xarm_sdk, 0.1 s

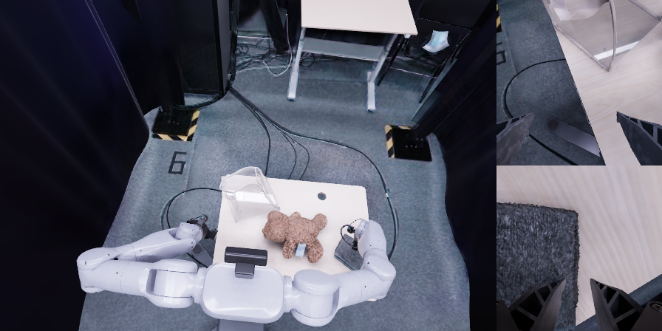R 353 -548 45, 17 -17 -97, 86 -46 23, 22. L 301 194 183, 47 -17 -87, -35 -94 -1, 79. Camera -107 -4 1539, 48 2 -87, 9 -100 2
right.set_servo_cartesian([353.1, -548.0, 44.8, 166.7, 3.7, 61.0])
right.set_gripper_position(229)
left.set_servo_cartesian([300.5, 193.9, 182.5, -179.4, -30.1, -20.5])
left.set_gripper_position(813)

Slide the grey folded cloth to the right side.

right.set_servo_cartesian([340.5, -539.9, 87.6, 166.7, 3.7, 60.9])
right.set_gripper_position(225)
left.set_servo_cartesian([300.5, 194.0, 182.5, -179.5, -30.1, -20.5])
left.set_gripper_position(824)
